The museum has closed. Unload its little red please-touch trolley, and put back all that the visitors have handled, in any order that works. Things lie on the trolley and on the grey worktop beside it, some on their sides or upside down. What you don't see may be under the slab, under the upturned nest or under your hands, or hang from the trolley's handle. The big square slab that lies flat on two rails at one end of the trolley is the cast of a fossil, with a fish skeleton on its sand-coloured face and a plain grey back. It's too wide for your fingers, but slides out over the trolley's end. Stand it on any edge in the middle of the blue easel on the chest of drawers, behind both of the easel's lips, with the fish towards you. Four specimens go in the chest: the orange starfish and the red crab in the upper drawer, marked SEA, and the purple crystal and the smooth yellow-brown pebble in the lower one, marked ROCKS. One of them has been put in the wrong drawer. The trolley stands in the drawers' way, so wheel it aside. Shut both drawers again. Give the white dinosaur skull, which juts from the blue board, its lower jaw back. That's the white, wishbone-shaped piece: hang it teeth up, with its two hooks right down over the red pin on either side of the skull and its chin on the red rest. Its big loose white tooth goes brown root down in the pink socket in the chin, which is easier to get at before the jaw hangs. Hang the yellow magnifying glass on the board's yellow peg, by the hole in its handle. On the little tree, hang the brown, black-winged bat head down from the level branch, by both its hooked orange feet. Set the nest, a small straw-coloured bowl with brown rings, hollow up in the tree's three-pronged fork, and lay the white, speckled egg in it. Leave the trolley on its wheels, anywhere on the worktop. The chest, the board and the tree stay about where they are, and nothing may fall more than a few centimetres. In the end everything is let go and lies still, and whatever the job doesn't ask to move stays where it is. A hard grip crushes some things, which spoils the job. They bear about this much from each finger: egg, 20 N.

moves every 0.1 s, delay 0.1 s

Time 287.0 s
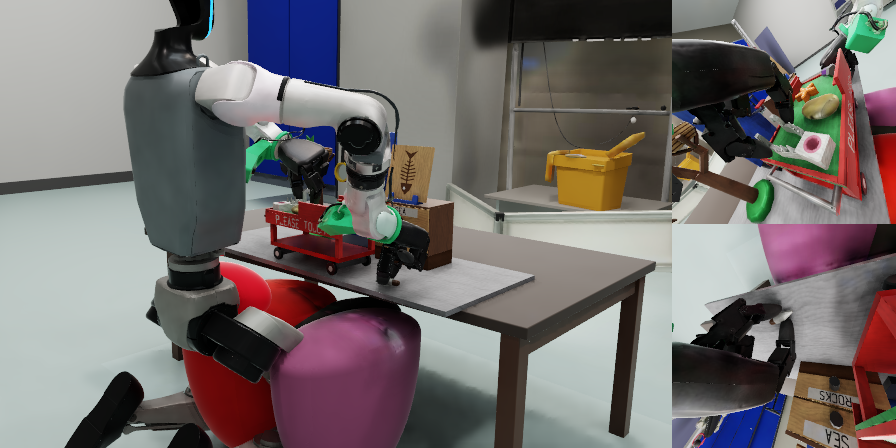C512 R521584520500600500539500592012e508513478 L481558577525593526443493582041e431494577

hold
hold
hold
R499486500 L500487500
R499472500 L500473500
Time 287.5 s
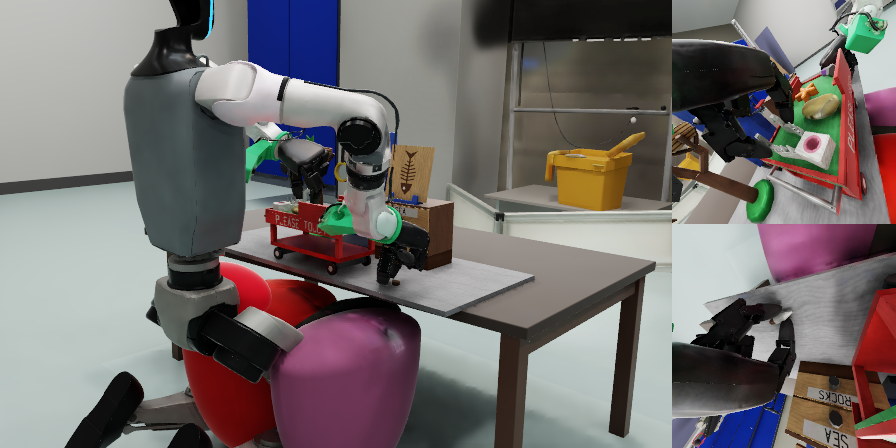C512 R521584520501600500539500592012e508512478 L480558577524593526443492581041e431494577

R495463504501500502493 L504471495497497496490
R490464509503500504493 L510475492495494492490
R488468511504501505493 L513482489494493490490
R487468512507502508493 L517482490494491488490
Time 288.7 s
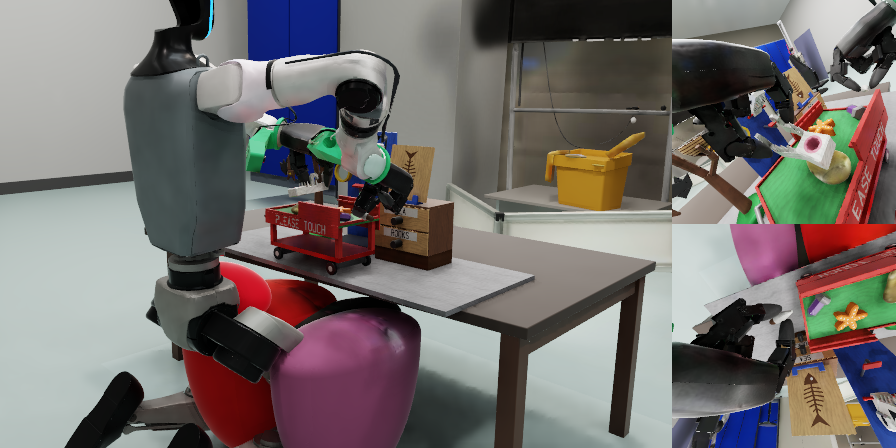C512 R509553528476594524542488590012e507497468 L487548569535591521423516562041e426492578

R480465516517504515493 L521481485491485483490
R480466518517505515493 L522479485491485482490e505516501
R481467518518506515493 L521479486491485482490e507518500
R481470519517507514493e500505498 L517480491495490486490
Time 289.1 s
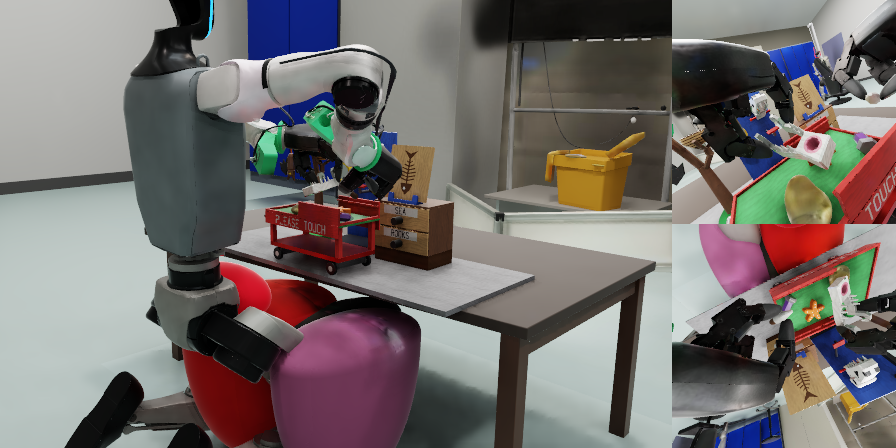C512 R503543533462583541550481585012e506495465 L492546564544588518416533544041e428497578

R482471519517508514493 L512482496498495491490
R483473522517509513493 L507486500500499494490
R483474523518509512493 L505488499500500495490
R483479522517509512493 L505488498500501495490
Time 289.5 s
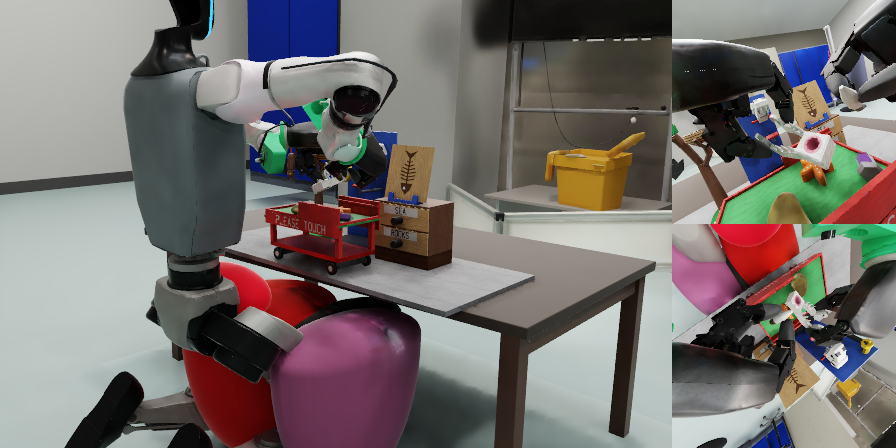C512 R497536540455567559561475575012e507498466 L495545563548586519416539537041e429499578

R486483519515509510493 L505488499500501495490
R489487516512508508493 L504491499500501496490
R491492513509506506493 L502494499
R492496510507505504493 L501497499
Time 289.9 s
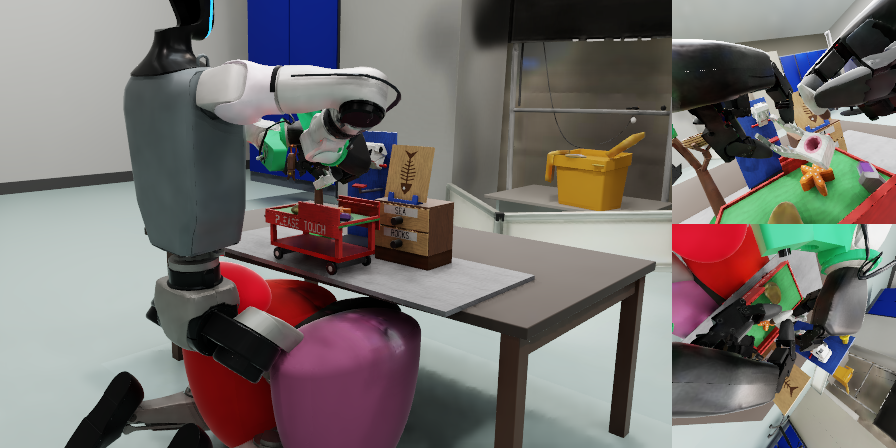C512 R492532546454552572571472565012e508502472 L496542562551584518417542537041e429499578

R494498508506504503493
R496499506506504502493
R496498506506503502493
R496498506506503501493
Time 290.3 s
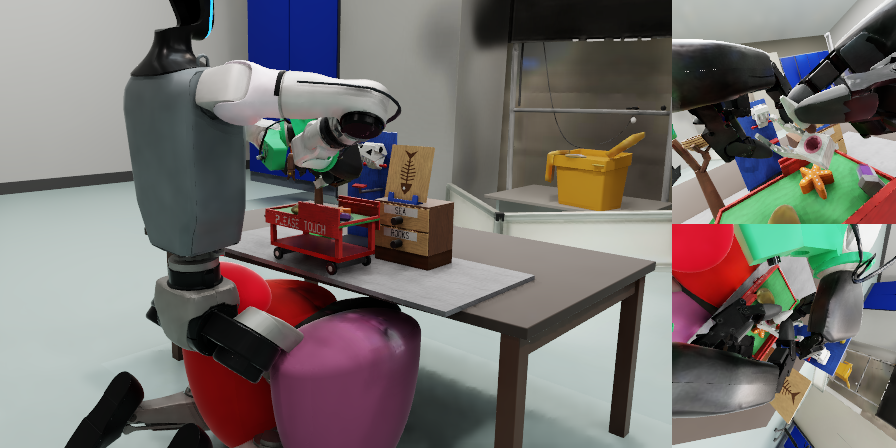C512 R489533549455546577575472560012e509506476 L496542562551584518418542538041e429499578

R495497507506503501493
R497497505505502501493
R499496503503501500493
R501495501
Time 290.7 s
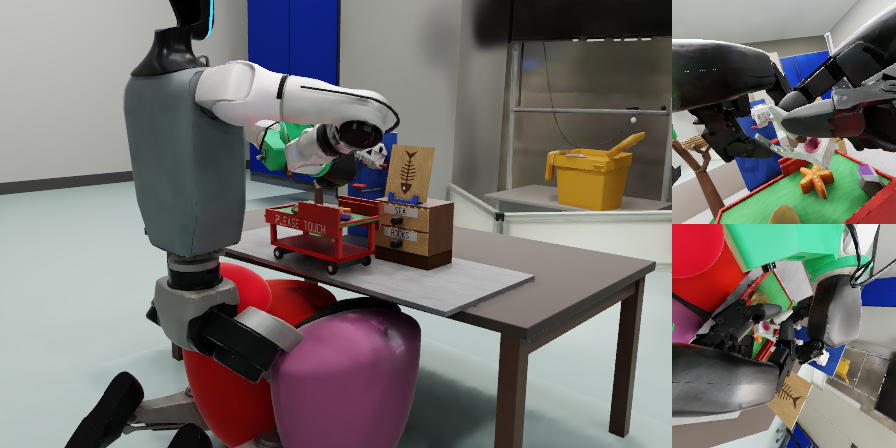C512 R487534550456542580577471557012e509510478 L496542562551584518418542538041e429499578

R499495501
R499495501
R499495501
R499496500
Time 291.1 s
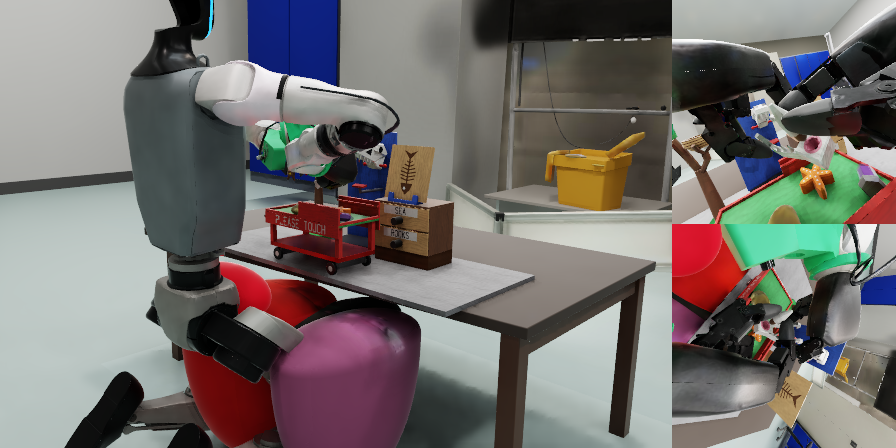C512 R488534550457541580577471556012e509510478 L496542562551584518418542538041e429499578

R499497500
R500498500
hold
hold
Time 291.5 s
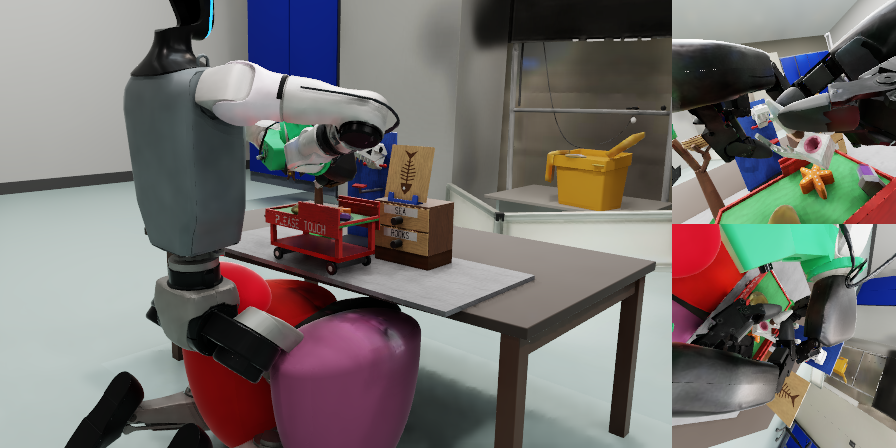C512 R487533551457541580577470556012e509510478 L496542562551584518418542538041e429499578

hold
R501501499
R501503498501499500493
R502504497502499500493
R502506497502499500493
R503508497
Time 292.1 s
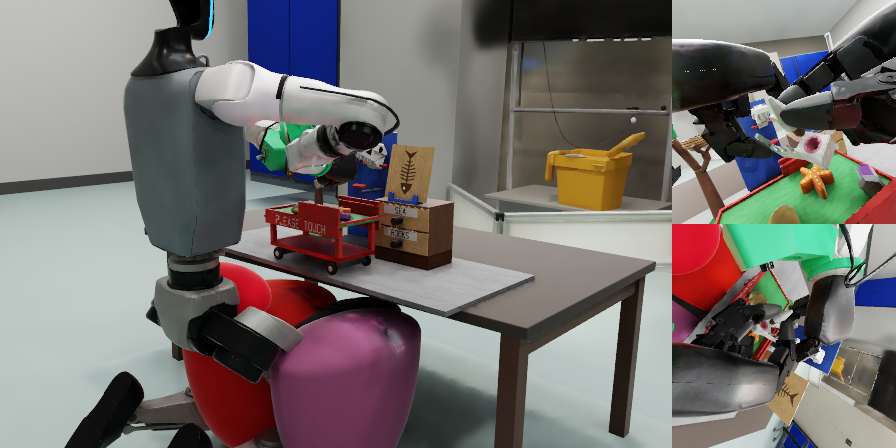C512 R488533550456539581576468556012e509510477 L496542562551584518418542538041e429499578

R503509498
R504510498
R504510498
R503510497
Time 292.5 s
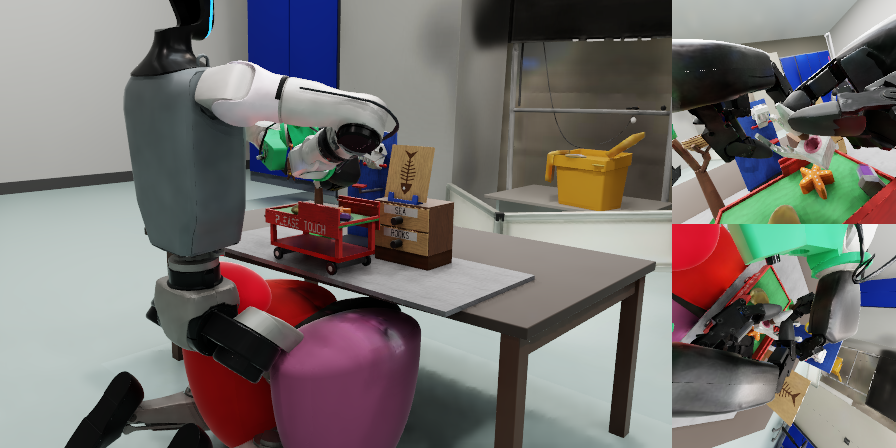C512 R489534550456538581576467556012e508511477 L496542562551584518418542538041e429499578

R503510497
R503510497
R503510498
R503509498
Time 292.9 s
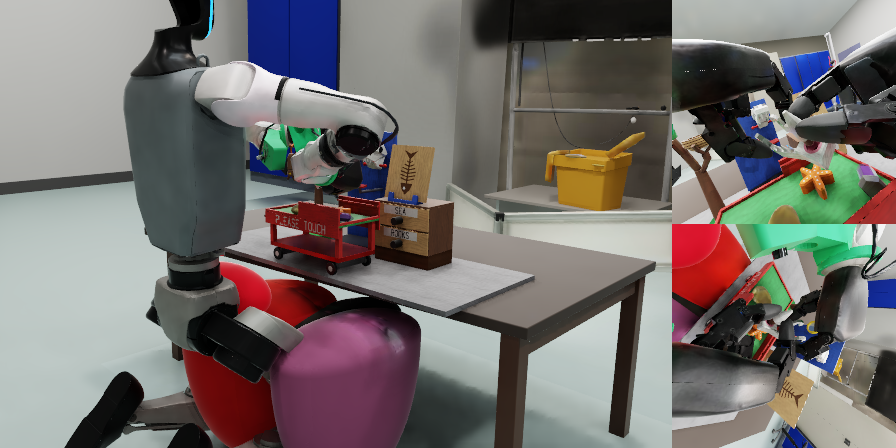C512 R490536549455537581576467557012e508512476 L496542562551584518417542538041e429499578

R503509498
R502508498
R502507498
R501506498
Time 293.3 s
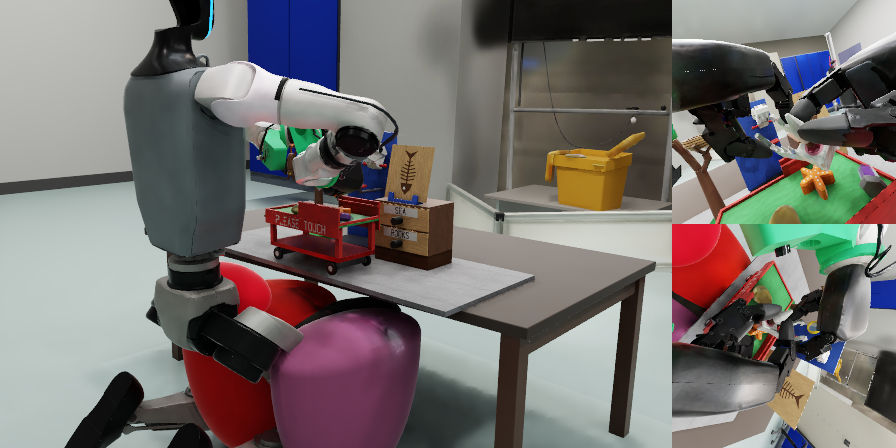C512 R490537549455537581575467557012e508513476 L496542562551584519417542537041e429499578

R501506498
R501505498
R501503499
hold
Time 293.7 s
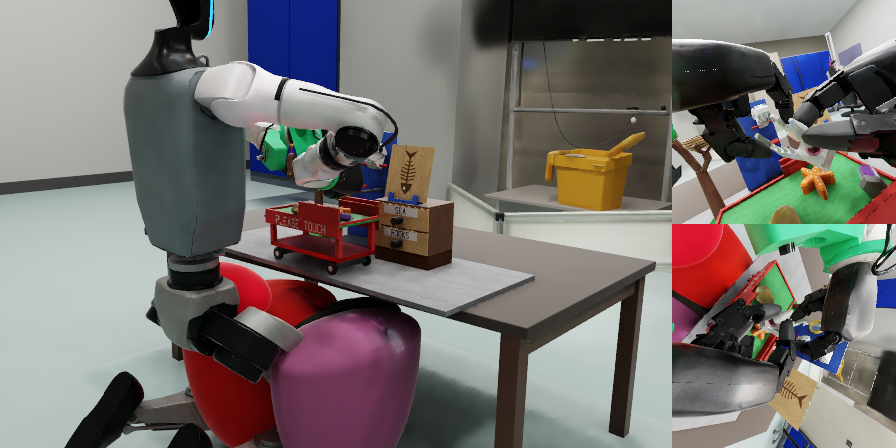C512 R490538549456539581576468557012e508513476 L496542562551584519417542537041e429499578

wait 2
R499500501
R498501501
R499502501
R500502500
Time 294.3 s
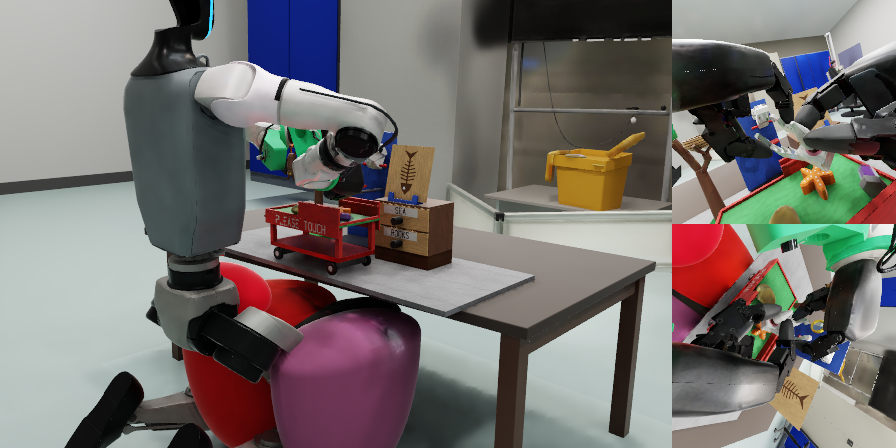C512 R490539549456539581576468556012e508513476 L496542562551584519417542537041e429499578

R500503500
R500503500
hold
hold
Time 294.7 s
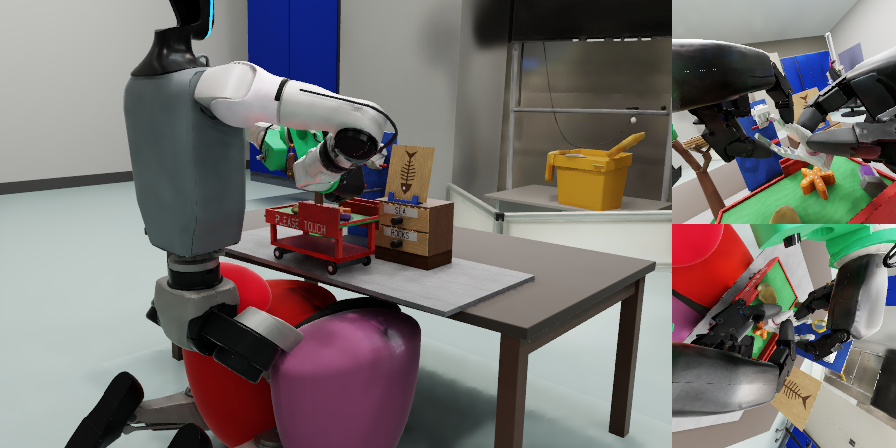C512 R491539549456539581577469556012e508513476 L496542562551584519417542537041e429499578

hold
hold
R499500499500499499514
R499500499500499499514
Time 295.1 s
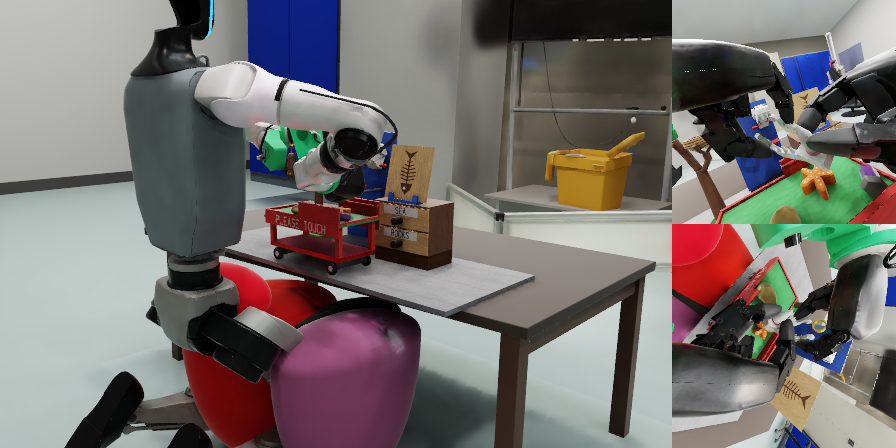C512 R491539549456539581576468556012e508514476 L496542562551584519417542537041e429499578

R499500499500499500510
R500500499499500500507
R504496495500500500506
R507493492500500500505
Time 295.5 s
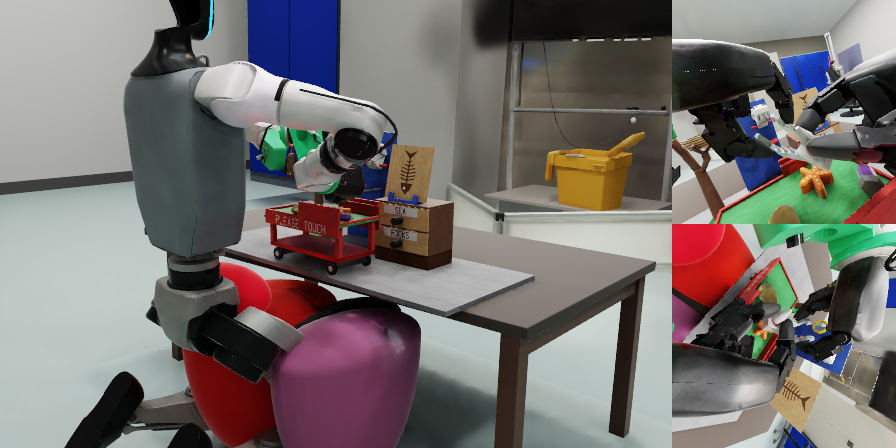C512 R491540549456539581576468557014e508513475 L496542562551584518418542538041e429499578

R508491491500500500505
R504493495501500501505
R504494496501500501505
R504494496501500501505
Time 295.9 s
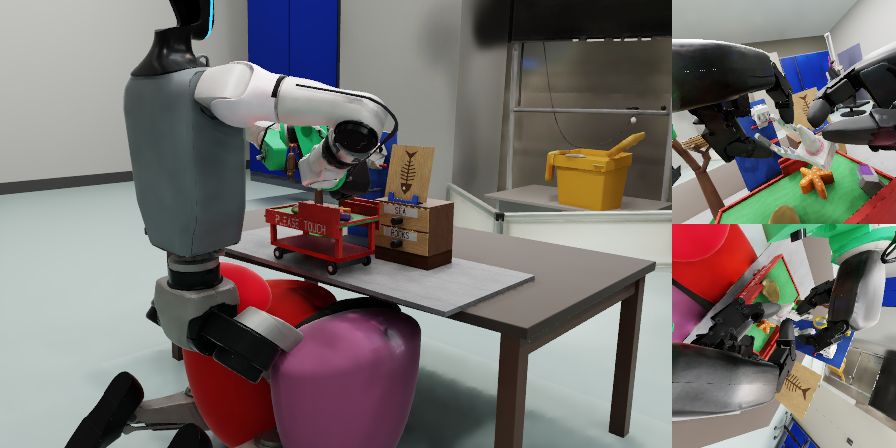C512 R493538546456540581576468557015e508511472 L496542562551584518418542538041e429499578

R505494494
R504493495
R505493495
R504494496
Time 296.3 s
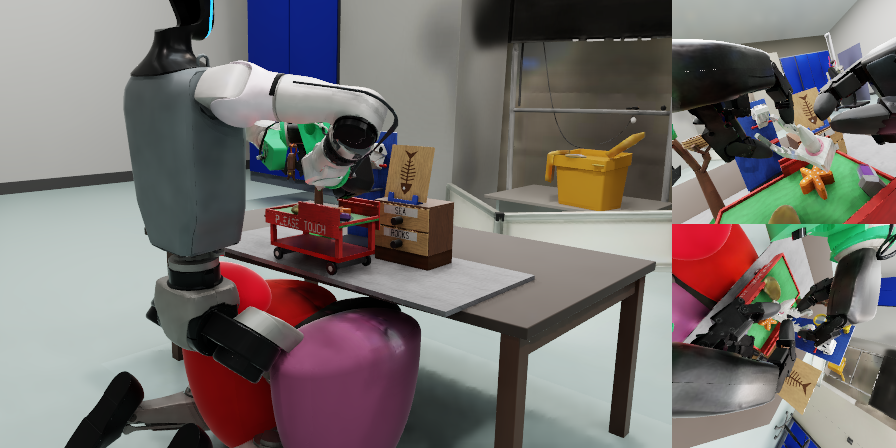C512 R495537544456540581576468557015e507509470 L496542562551584518418542538041e429499578

R503496498
R501497500
R501497501
R501497501
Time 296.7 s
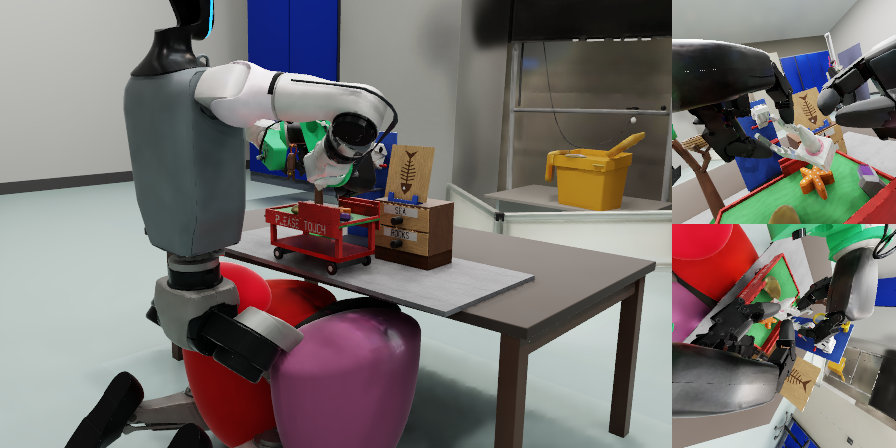C512 R495536543456540581576468557015e507508468 L496542562551584518418542538041e429499578

R501498500
hold
hold
hold
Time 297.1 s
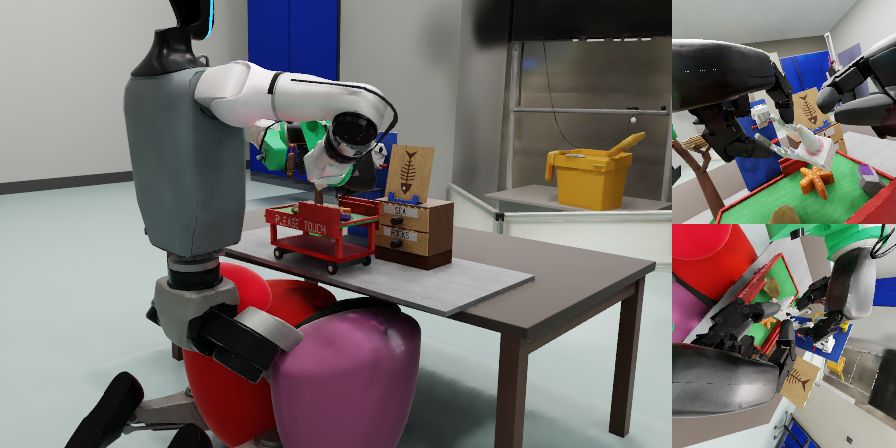C512 R495536543456539581576468557015e507508468 L496542562551584518418542538041e429499578

hold
R504497496501497493505 L500497500494497505490
R509495492501494487505 L500495501488495510490
R510494490502492480507 L500493500483494514490
R507495492503490479507 L499493499482494515490
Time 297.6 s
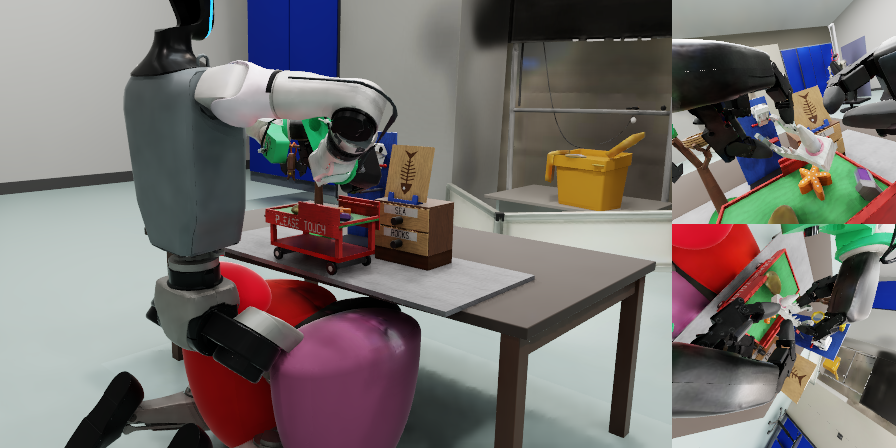C512 R498534541457542580571461559016e507506466 L496540562545588513414539533041e429497578

R504495494503490478508 L499493499482493515490
R504495495502490478507 L499492499481493515490
R503495495502490478508 L500492500481493515490
R503496495502490478507 L500491500481493514490
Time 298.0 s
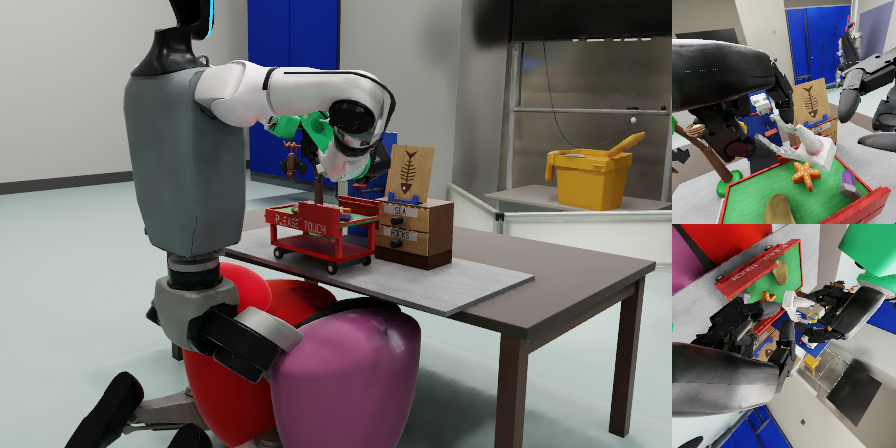C512 R499532539459550576552444564018e506503464 L496538561528596498406527519041e429494578

R503497496502491478507 L500493500488495509490
R503497497502491478507 L501495499493497504490
R503497497503491478508 L501498499
R503496497503491477507
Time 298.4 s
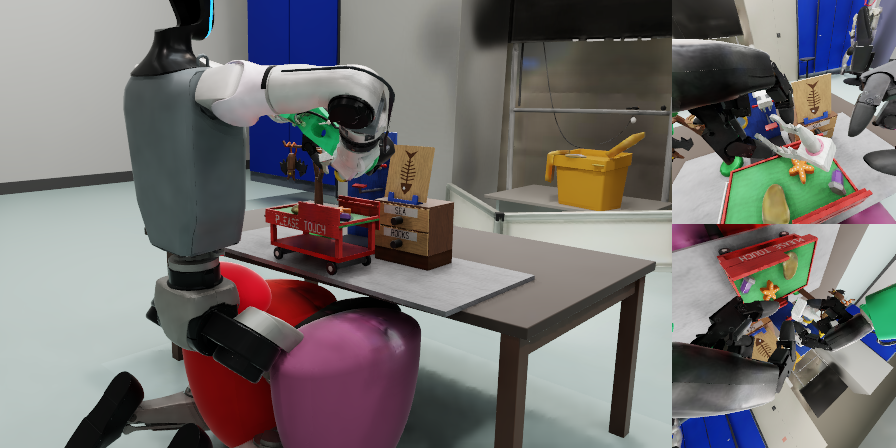C512 R500531538464558573529432567021e505502463 L495536561518597487403519511041e429493577

R503495498503490477508
R503495498503491478507
R503497498503491478507
R502497499503491478507
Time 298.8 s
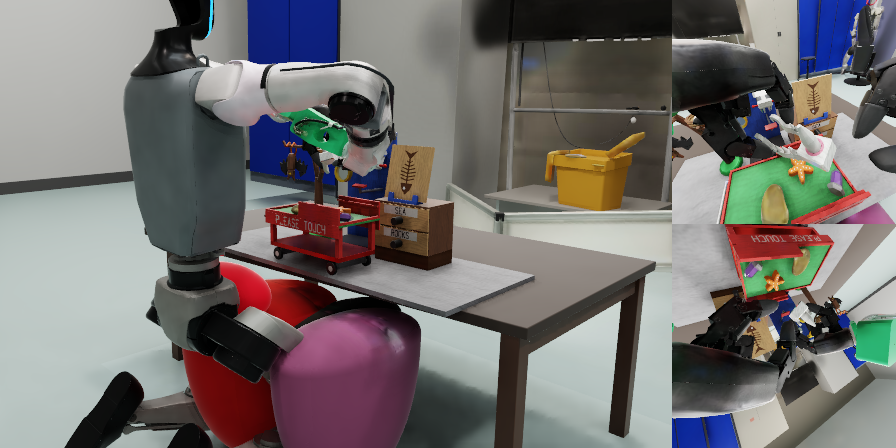C512 R500530537471564571502426567024e505500463 L496536561518597486402519511041e429493577

R502496499503491478508
R502496499503491478507
R502497499504491478507
R502498500504491478507
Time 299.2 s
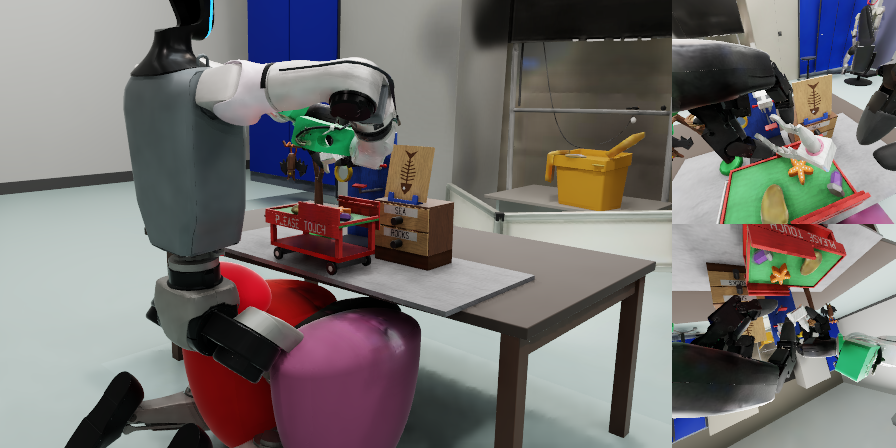C512 R499529536479568570475427563026e505499463 L496536561518597486402519510041e429493577

R503498501504491478507
R502498501503491478507
R501498501504491479508
R501498501504492479507e500502500
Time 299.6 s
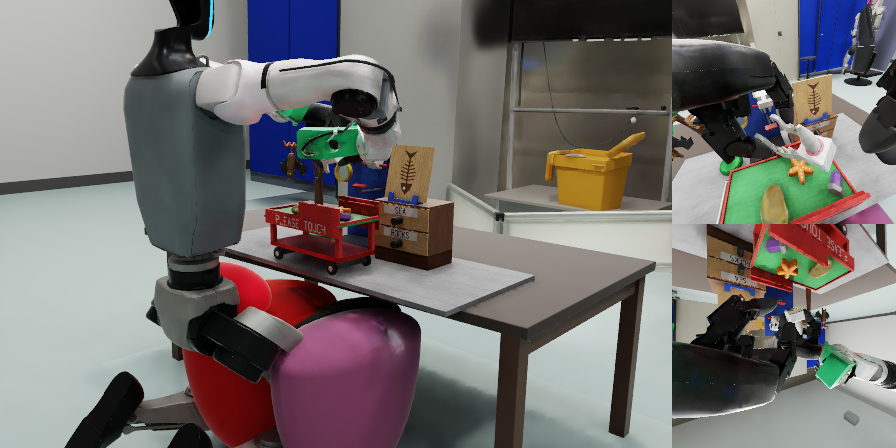C512 R499529535488570571450434556029e506498464 L496536561518597486402519510041e429493577

R501498502504492479507
R501497503504491478507
R501497503504491478507
R500498502504491479507
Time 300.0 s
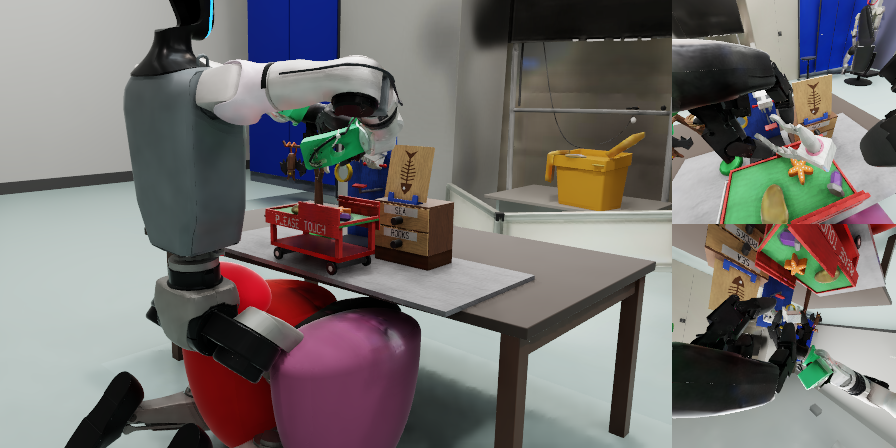C512 R498529535496569572429447547031e506498464 L496536561518597486402519510041e429493577

R499498502505491479507
R498498503505491479507
R498497503505491479507
R498497503505491479507
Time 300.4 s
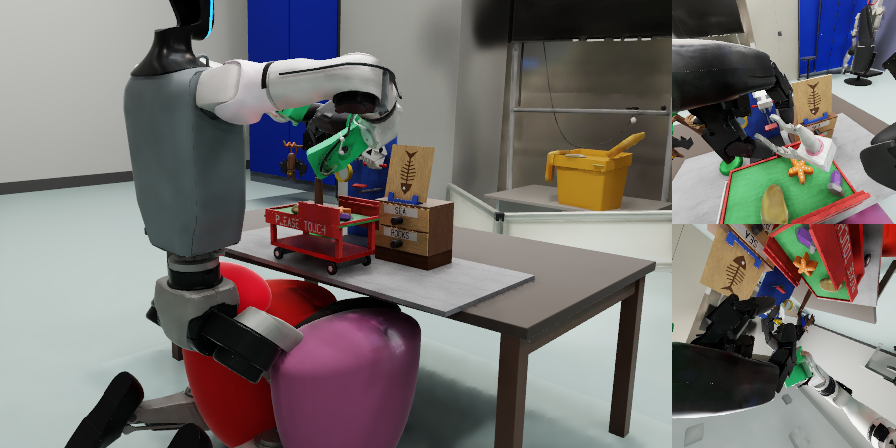C512 R497529535505566575413465536034e506497464 L496536561518597486402519510041e429493577

R498497503504490479507
R498498503504491479507
R497497504505491479507
R496498504505491479507
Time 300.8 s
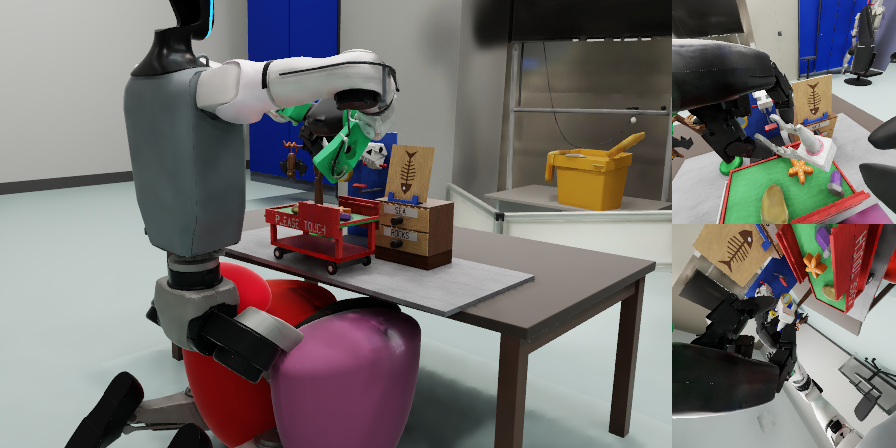C512 R496529536510562577405484525036e506496465 L496536561518597486402519510041e429493577

R497497505505491478507
R496496504505491478507
R495495505504492481507
R495494505504493484507
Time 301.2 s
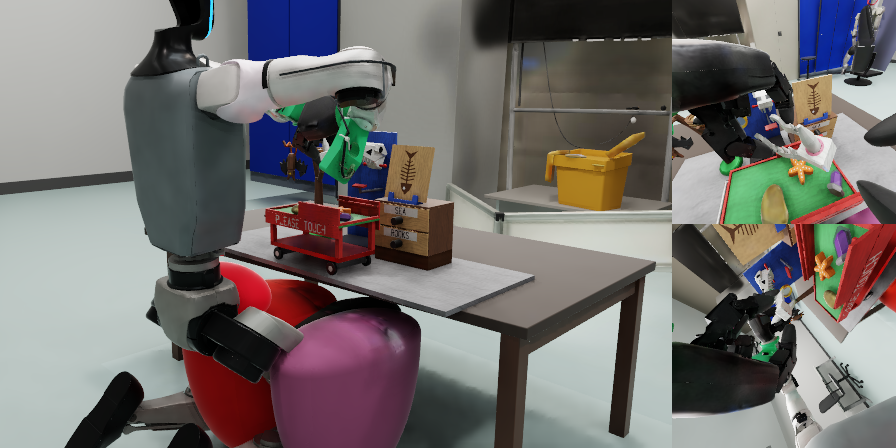C512 R494529536516555582401511512038e506495465 L496536561518597486402519510041e429493577

R495494505504494486506
R496495504503496491506
R498496504502498496505
R501497503501499499505
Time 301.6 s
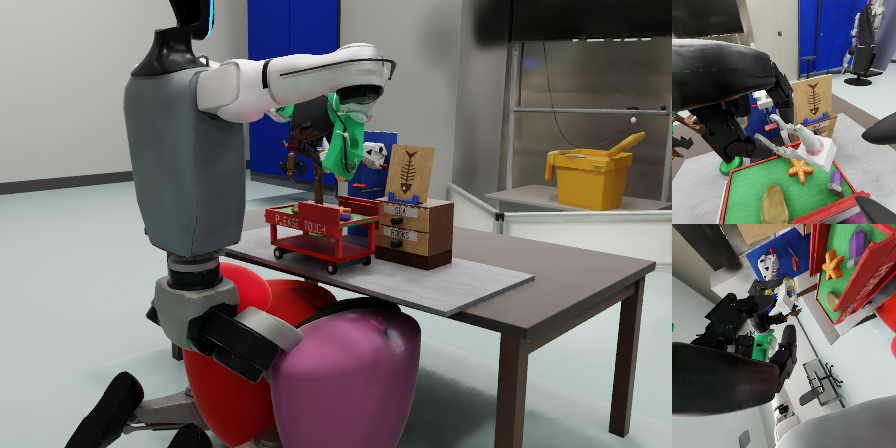C512 R492528537518550585403525506040e506494466 L496536561518597486402519510041e429493577

R501498503501500500505
R501498503501500500505
R501498503502500500505
R502498502501501500505
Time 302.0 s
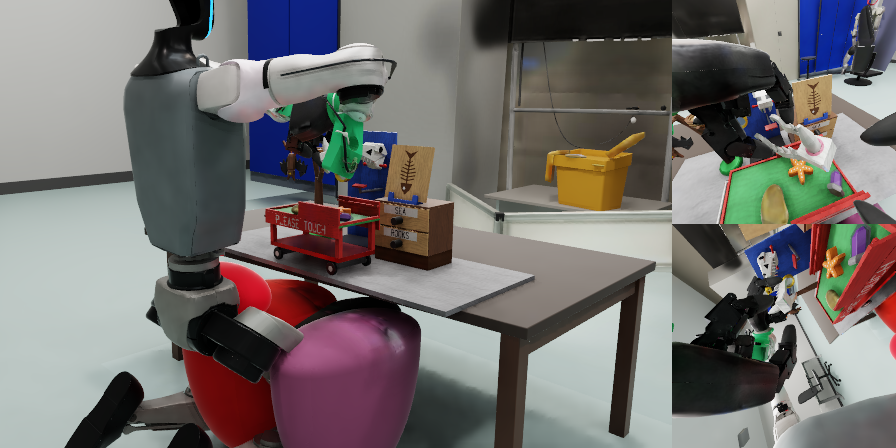C512 R492528537517550585403525505040e506494466 L496536561518597486402519510041e429493577

R502498501501501500505
R501500500500500500505
R501500500500500500505
R500500500500500500505
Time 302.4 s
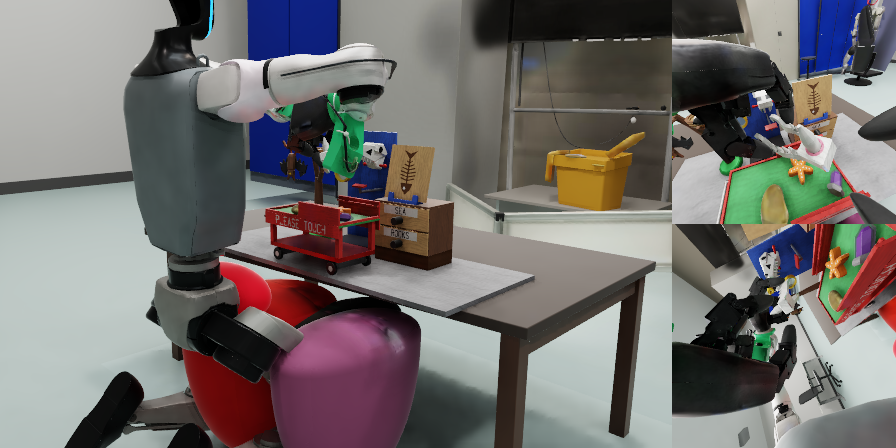C512 R492527538518549585403525506040e506494466 L496536561518597486402519510041e429493577

R500500500500500500505
R499500500500500500505
R501504506500500500505
R503507511
R505509514
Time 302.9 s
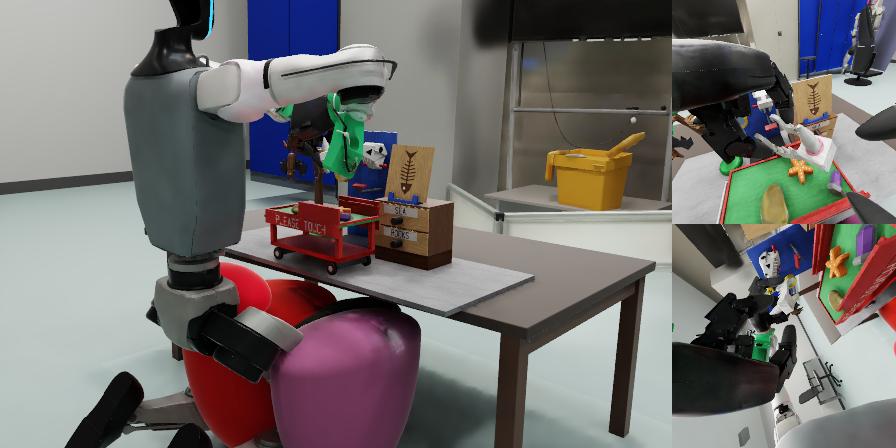C512 R492528539517549586403525505040e506494467 L496536561518597486402519510041e429493577

R506508511
R505508508
R504507507
R503506507
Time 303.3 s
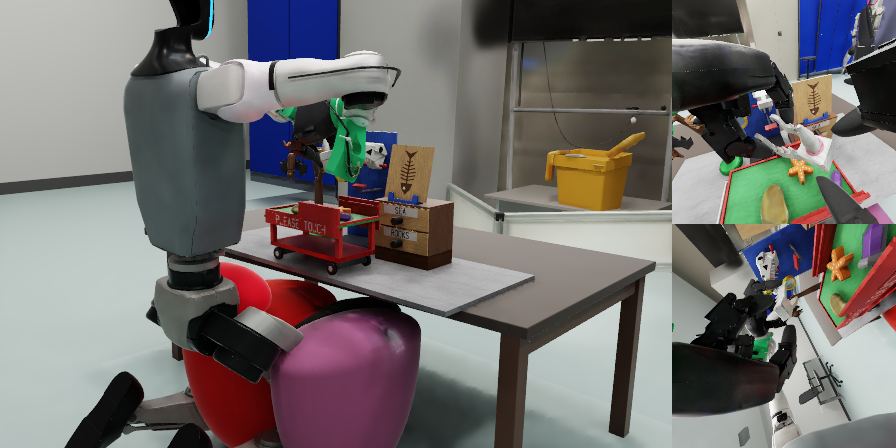C512 R493530543517549586403525505040e508496472 L496536561518597486402519510041e429493577

R503506507
R503505505
R502504503
R501502501
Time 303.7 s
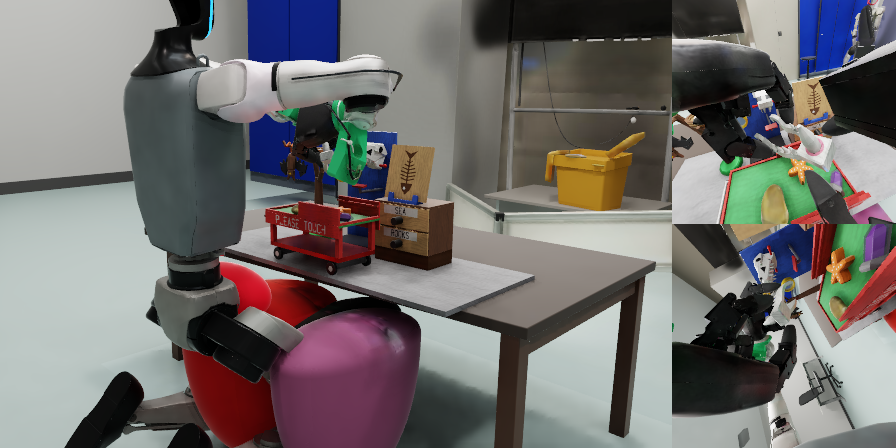C512 R494531545518549586403525505040e509497474 L496536561518597486402519510041e429493577

R501502501500501500492
R501502501500500500492
R501502501500500500482
R500502500500500500485
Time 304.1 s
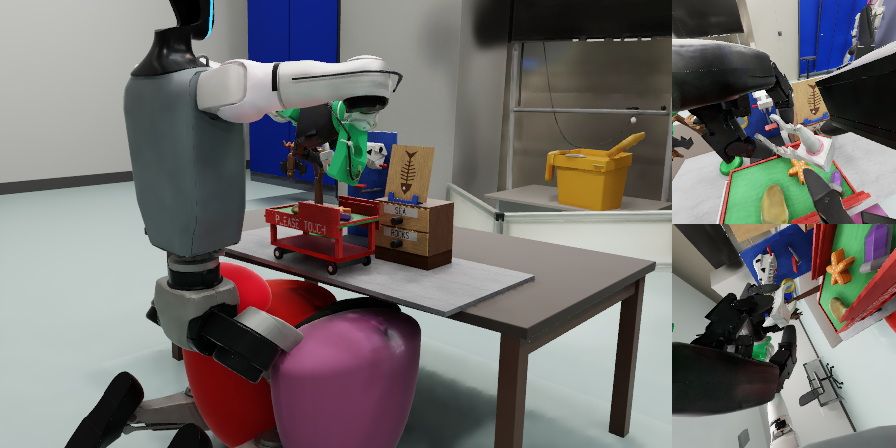C512 R494532546518549586403525506038e509497474 L496536561518597486402519510041e429493577

R499501500500500500467
R499501501500500500474
R500501501500500500480
R500501500500500500480
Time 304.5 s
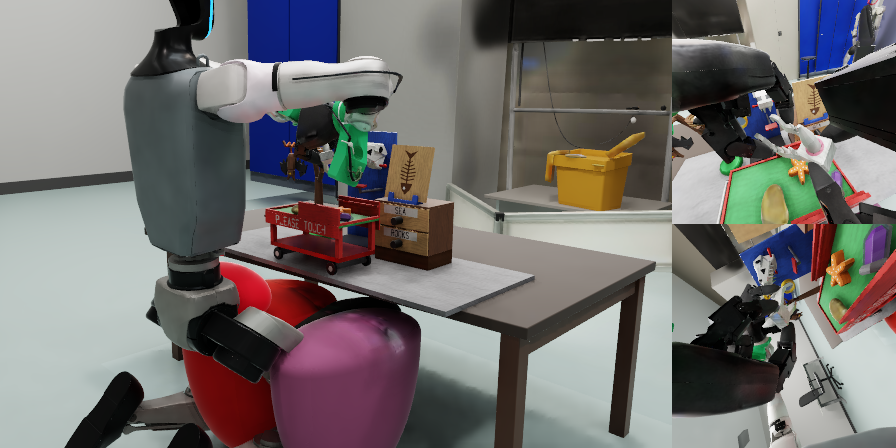C512 R494532546518548586403525506025e509497474 L496536561518597486402519510041e429493577

R499501500500500500480
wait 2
L500499500500501500514
L500499500500501500507
L500499500500501500518
L499499499500500500517
L499499501501500500513
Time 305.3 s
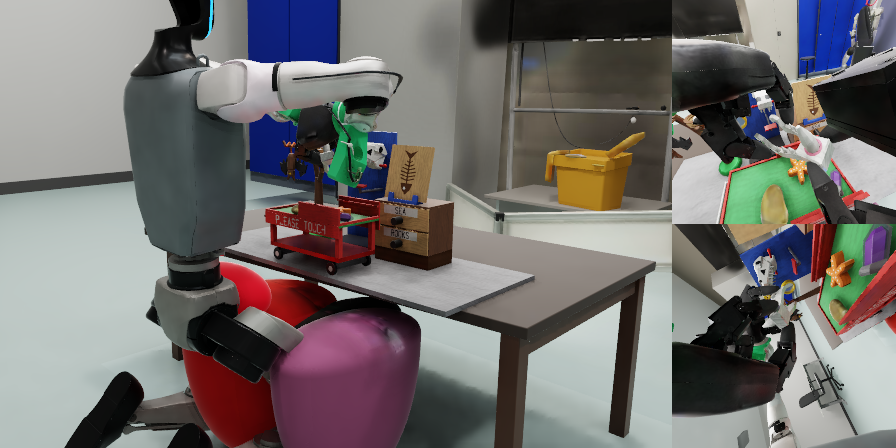C512 R495532546519548585404525507025e509498474 L496535561518597485403520511045e429493577

L499500502501499500509
L498490504500499500507
L496479505500499500506
L495471504500499500506
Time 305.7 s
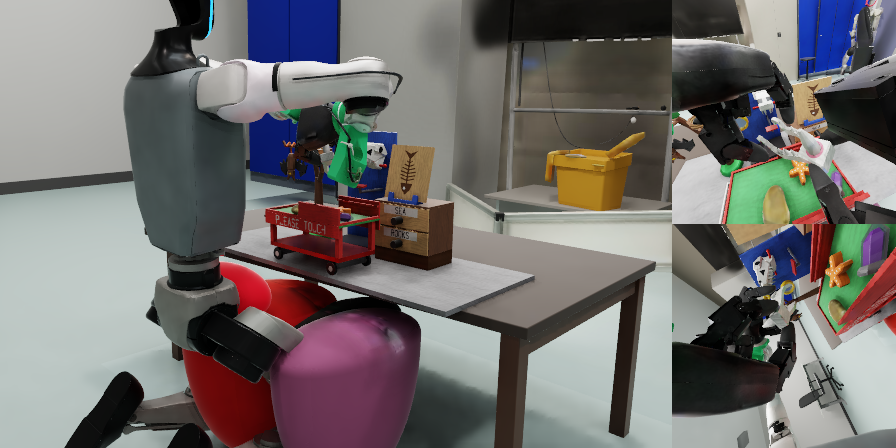C512 R495532546519549585404525507025e509498474 L495533562518597486403520511051e428492577

L494471502499500500505
L496482500499501501505
L498493500499500501505
L500500498499501501505
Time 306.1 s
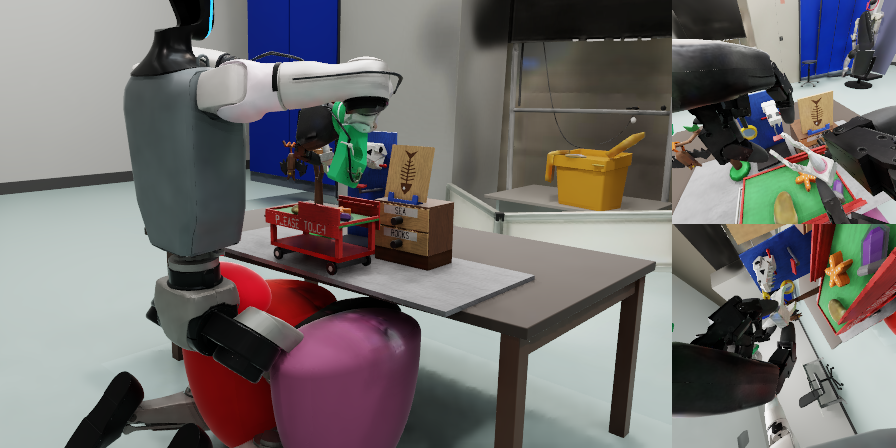C512 R494532546519549585403525507025e509498474 L494525563518597487403520511052e425487577

hold
hold
L488504496495495498496
L475507492490490496500
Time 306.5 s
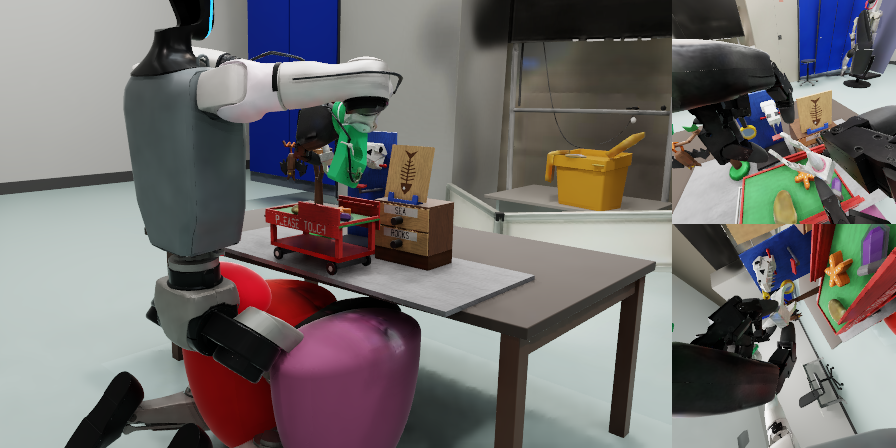C512 R494532546519549585403525507025e509498474 L493525563518597486403520510052e424488577

L466513489487486496493
L466517486486486496495
L471521484487485497490
L474523484487485498492
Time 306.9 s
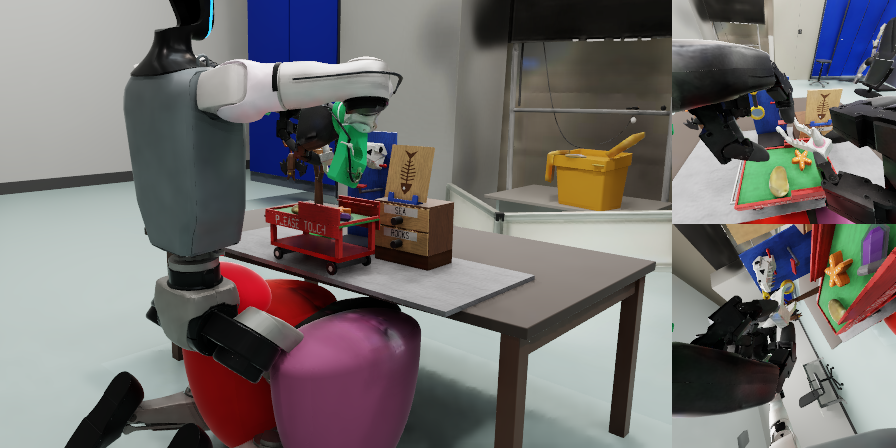C512 R494532546519549585403525507025e509498474 L483529560527593476404525490049e416490578

L479526483488484500488
L483526484489484500491
L490518489493489501494
L494517490494490501492
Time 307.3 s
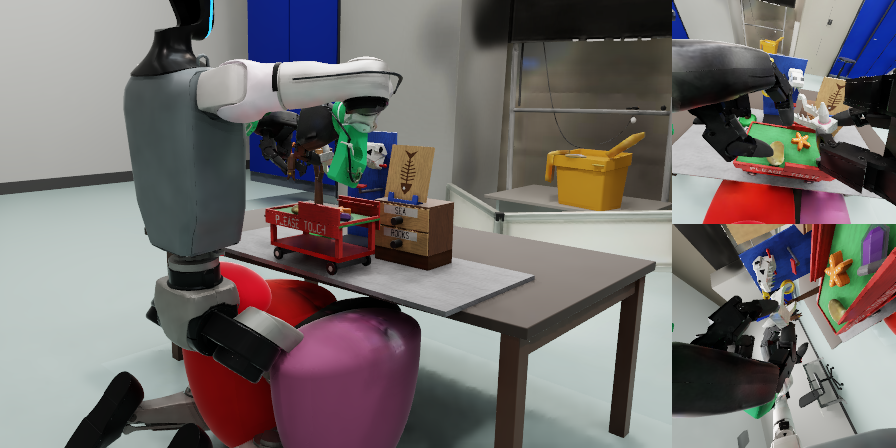C512 R494532546519549585403525507025e509498474 L477536554533589468408523469038e414495579

L496517491495490501493
L496519490494490502495
L496513494496493501500
L498511495496494501493
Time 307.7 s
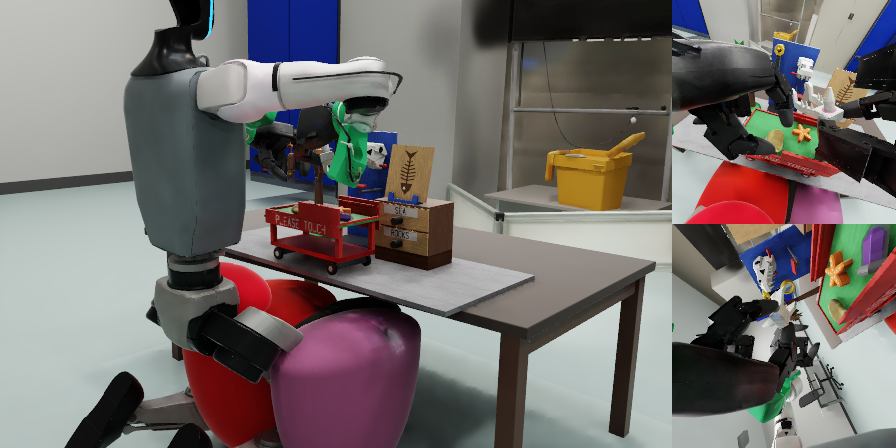C512 R494532546519549585403525507025e509498474 L477541551537587467412521457032e417500580

L500510497497494501493
L501510495497494501494
L501510496497494502500
L500511497497494502500
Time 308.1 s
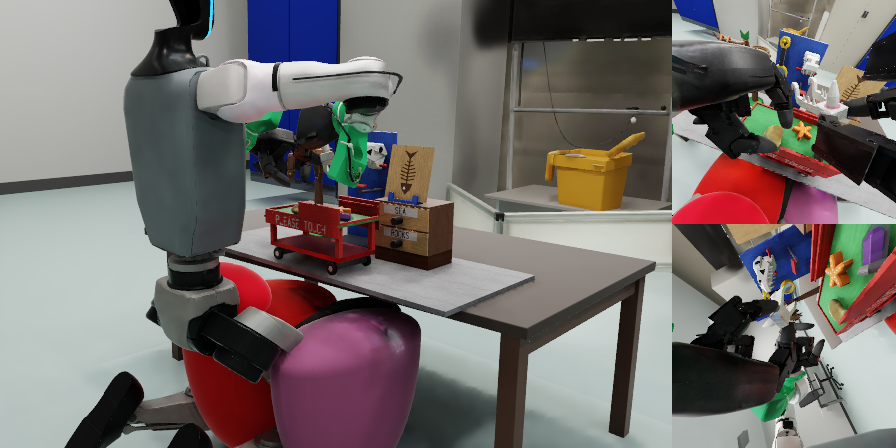C512 R495532546519549585403525507025e509498474 L478544550539586466416519450026e420504580

L500511497497495502500
L500509497498496501500
L499505497
L498503498
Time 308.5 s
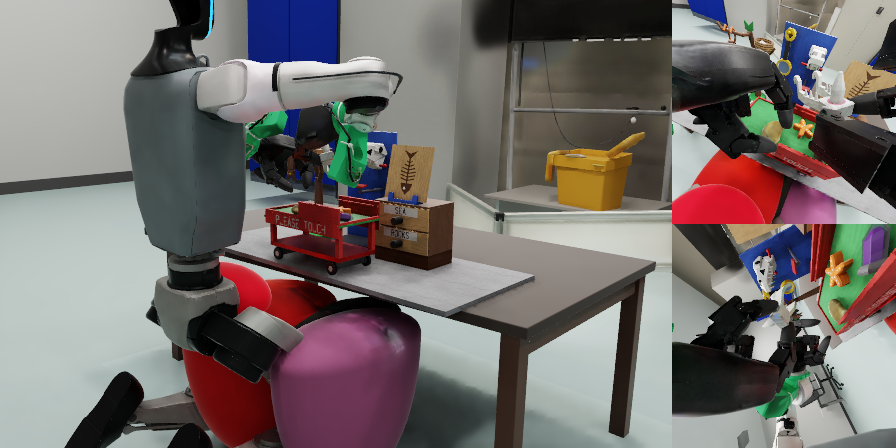C512 R495532546519549585403525507025e509498474 L479546549541585467418517445026e422506579

L497503498
L497503498
L497503498
L498502498
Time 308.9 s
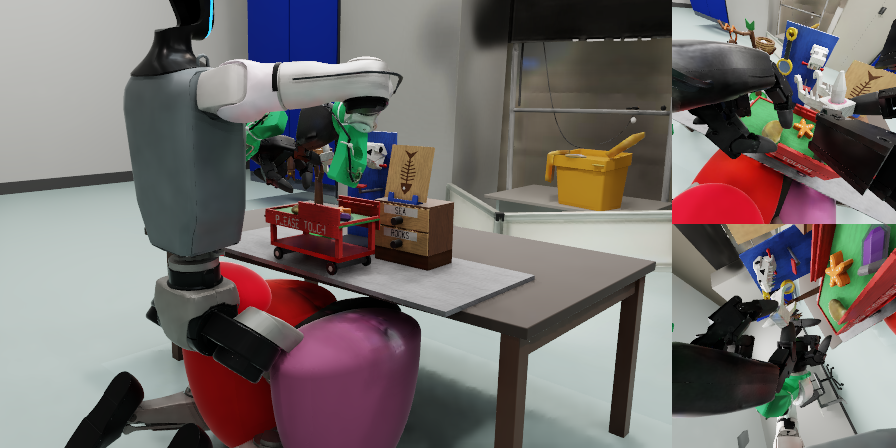C512 R495532546519549585403525507025e509498474 L479547549541585467419517444026e422507579

L498502498
L499501499
hold
hold
